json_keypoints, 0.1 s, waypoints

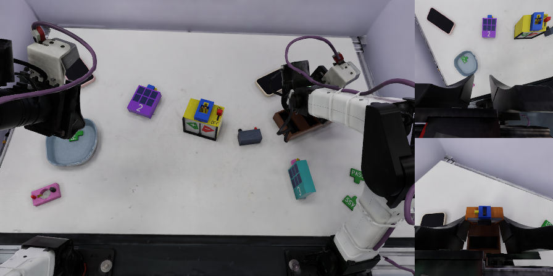R 432 -364 69, 39 -85 -34, -90 -43 2, 72. L 264 266 236, 62 -18 -77, -31 -95 -3, 42. Camera -2 8 698, 44 -3 -90, 0 -100 3
{"right": {"points": [384.6, -261.4, 110.1, 473.5, -344.1, 68.0, 390.4, -383.5, 70.3]}, "left": {"points": [189.9, 286.9, 328.1, 254.4, 235.9, 235.2, 274.0, 295.1, 237.3]}}

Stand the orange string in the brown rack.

{"right": {"points": [384.8, -261.1, 104.0, 455.4, -353.0, 63.8, 409.3, -374.5, 64.3]}, "left": {"points": [190.5, 286.3, 329.2, 255.0, 235.9, 236.1, 274.3, 294.8, 238.2]}}
